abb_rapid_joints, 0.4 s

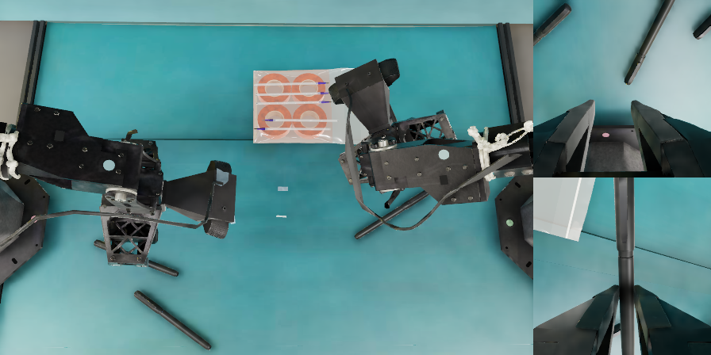R joints -1 4 27 -30 79 77, 108 -192 113, 49 -31 -82, 25 -85 47, 9. L joints -3 -4 24 0 81 -2, -16 185 147, 1 19 -98, -100 1 -1, 25. Camera -167 7 801, 30 0 -95, 1 -100 0
T_ROB_R: MoveAbsJ [-1.1,4.3,27.4,-29.6,79.5,76.6], vmax, fine, tool0;
T_ROB_R: g_MoveTo 8.8;
T_ROB_L: MoveAbsJ [-2.7,-4.4,23.8,-0.1,81.1,-1.7], vmax, fine, tool0;
T_ROB_L: g_MoveTo 24.5;

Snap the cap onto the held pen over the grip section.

T_ROB_R: MoveAbsJ [-15.7,-2.2,35.6,-16.1,65.8,88.3], vmax, fine, tool0;
T_ROB_R: g_MoveTo 0.0;
T_ROB_L: MoveAbsJ [-2.7,-4.5,24.0,-0.2,81.1,-1.7], vmax, fine, tool0;
T_ROB_L: g_MoveTo 26.5;
